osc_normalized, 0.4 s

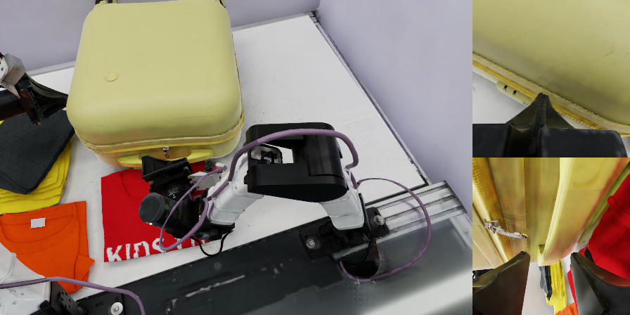R 270 78 78, 98 3 -19, -18 -10 -98, 42. L 463 224 158, 29 -94 -16, -96 -29 0, 0. Camera -117 -8 719, 47 -15 -87, -31 -95 -1

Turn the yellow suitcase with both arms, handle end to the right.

[-0.002, -0.003, -0.002, -0.003, -0.011, 0.003, 0.07, -0.003, 0.002, 0.002, 0.000, 0.000, 0.000, 1.00]
